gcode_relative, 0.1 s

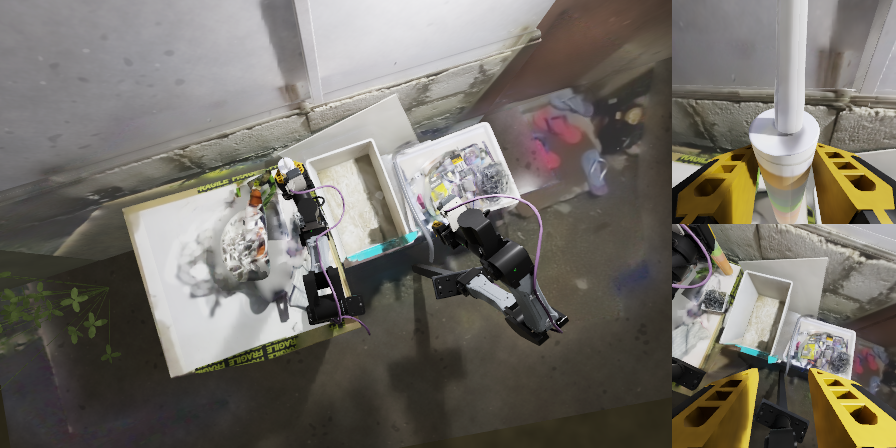R 233 -119 348, 51 20 -84, 43 -90 4, 45. L 485 283 187, 96 26 -13, 26 -97 -2, 46. Camera 227 183 1367, 5 -1 -100, -20 -98 0

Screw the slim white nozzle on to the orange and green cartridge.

T1 G91 G1 X0.0 Y0.0 Z0.0 A0.0 B0.0 C0.0 S44.6
T2 G91 G1 X0.0 Y0.0 Z-1.3 A0.0 B0.0 C0.0 S0.0
